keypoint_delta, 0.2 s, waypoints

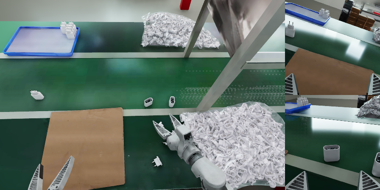R 127 736 312, -38 44 82, 91 1 42, 81. L -294 644 96, -5 38 92, 94 -30 17, 119. Camera 810, 3 85 53, 100 -4 0

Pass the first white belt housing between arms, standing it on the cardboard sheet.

R483512554503499501490497498 L500500500496501499504499501
